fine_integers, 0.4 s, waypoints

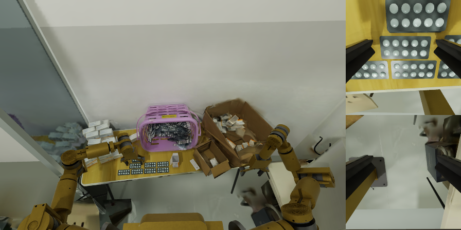R 358 -466 134, -2 0 -100, -1 -100 0, 91. L 500 270 12, 5 0 -100, 4 -100 0, 89. Camera -84 -6 1234, 65 0 -76, -1 -100 -1
35834,-46568,13375,-31400,202,278,9100,50035,26999,1204,-31397,-582,-756,8895

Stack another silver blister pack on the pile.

35834,-46568,13375,-31400,202,278,9100,50036,26989,471,-31417,-645,-785,9096
